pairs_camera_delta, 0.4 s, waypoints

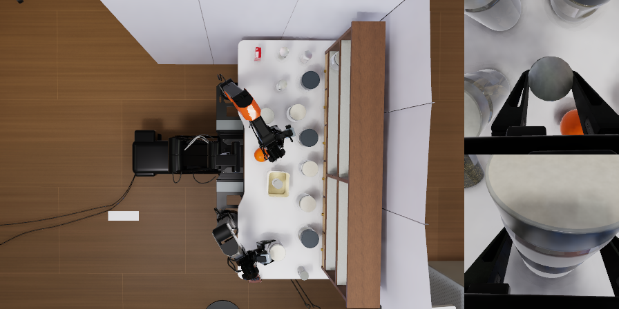R 209 459 1930, 91 -17 37, 17 98 3, 80. L 232 -91 1889, 47 -17 87, 30 95 2, 44. Camera 2001, 1 3 -100

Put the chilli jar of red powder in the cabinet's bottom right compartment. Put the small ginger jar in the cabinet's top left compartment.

R: position x=+95 y=-29 z=-93 rotation rx=-1.0 ry=+0.6 rz=-3.7 grip=-15 | L: position x=+23 y=+43 z=+0 rotation rx=-0.1 ry=-0.2 rz=+19.9 grip=-16
